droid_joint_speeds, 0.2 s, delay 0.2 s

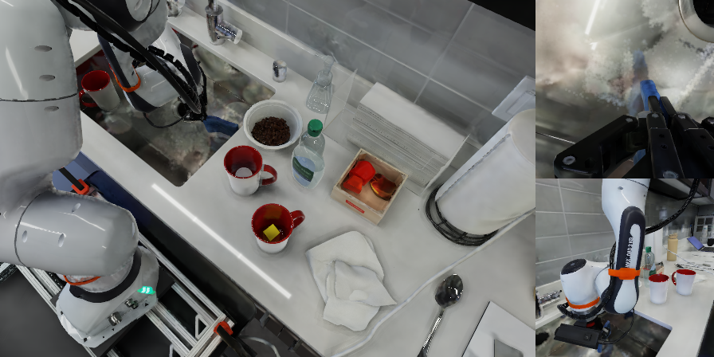R joints 30 39 -2 -126 -40 162 130, 457 245 -89, 12 -17 -98, 89 46 3, 5. Camera 82 -335 822, 34 29 -90, 66 -75 1

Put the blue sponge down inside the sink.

[-0.05, 0.01, 0.04, 0.01, 0.03, -0.02, -0.06, 1.00]
